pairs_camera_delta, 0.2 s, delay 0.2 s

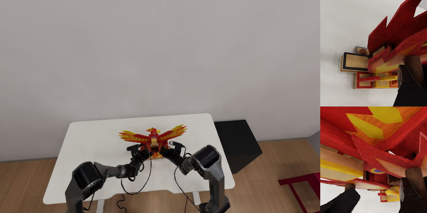R 21 273 970, -51 -16 84, 77 34 53, 18. L -91 282 963, 27 -16 95, 88 -35 -31, 17. Camera 1073, -1 -63 -77

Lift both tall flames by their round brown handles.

R: position x=+0 y=-2 z=+2 rotation rx=+0.0 ry=+0.5 rz=+0.9 grip=-14 | L: position x=-1 y=-3 z=+3 rotation rx=+0.1 ry=-0.3 rz=-1.0 grip=-15
